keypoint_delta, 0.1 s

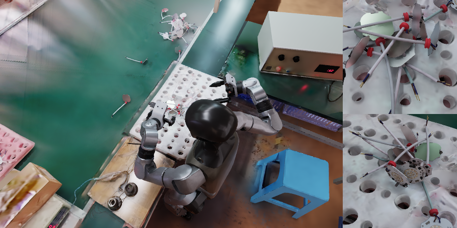R 187 765 571, -94 35 3, 4 0 100, 82. L -25 800 485, 37 57 74, 90 -1 -44, 82. Camera 983, 0 86 52, 100 0 0

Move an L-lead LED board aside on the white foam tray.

R488505504502496506498500486 L500499500500499501500499501
